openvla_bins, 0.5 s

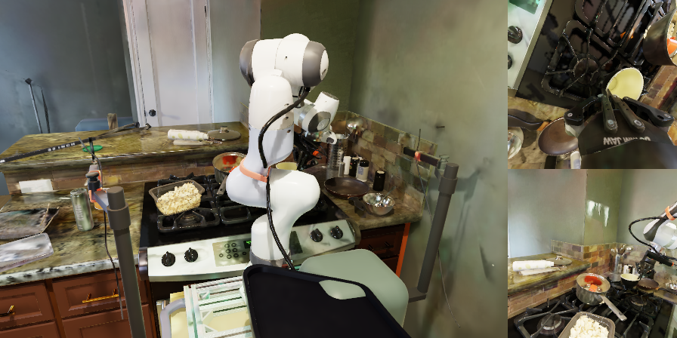R 190 6 1379, -25 79 55, -65 -56 51, 4. Camera 653, 0 -93 -37

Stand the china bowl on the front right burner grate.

139 145 103 128 128 128 0
